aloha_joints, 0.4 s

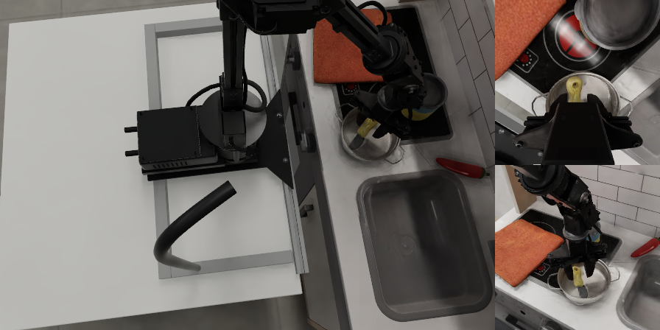R joints -3 1 47 3 40 -47, 226 -11 86, 2 0 -100, 67 -74 1, 27. Camera -6 -230 695, 3 27 -96, 99 -12 0
[-0.045, 0.019, 0.814, 0.052, 0.702, -0.828, 0.49]

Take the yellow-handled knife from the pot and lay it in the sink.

[-0.049, 0.070, 0.836, 0.062, 0.641, -0.849, 0.52]
